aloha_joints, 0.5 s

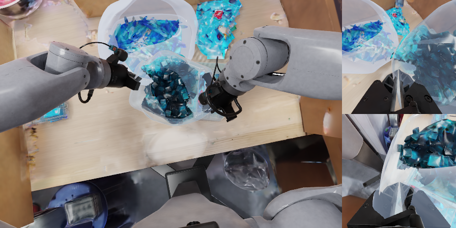R joints 43 -32 -53 -121 51 20 51, 292 -118 255, -10 40 -91, 97 24 0, 3. L joints -38 -55 55 -104 -122 30 -9, 435 65 250, 18 -46 -87, -70 -68 21, 2. Camera 147 -37 856, 25 3 -97, -20 -98 -9
[-0.660, -0.952, 0.967, -1.810, -2.131, 0.517, -0.161, 0.02, 0.742, -0.561, -0.923, -2.119, 0.892, 0.346, 0.897, 0.03]

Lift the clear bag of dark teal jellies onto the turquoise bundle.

[-0.617, -1.038, 0.914, -1.749, -2.198, 0.514, -0.134, 0.00, 0.767, -0.510, -0.967, -2.063, 0.837, 0.287, 0.970, 0.00]
